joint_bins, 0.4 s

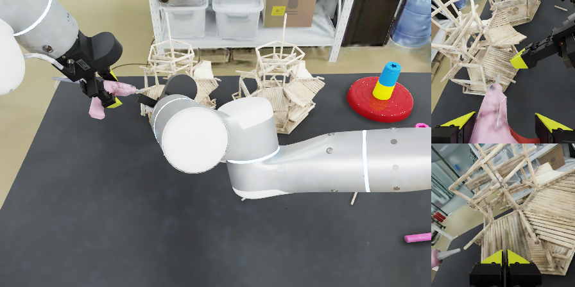R joints 0 -85 24 80 -147 40 130, 738 184 112, 80 29 -52, -4 -84 -54, 3. L joints 4 -32 -1 88 36 44 65, 720 286 172, 30 -29 -91, -94 -26 -22, 65. Camera 94 41 690, 67 2 -74, 0 -100 -2

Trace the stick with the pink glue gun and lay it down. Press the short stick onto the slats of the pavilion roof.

128 128 128 128 128 128 128 0 136 141 140 170 132 190 76 72
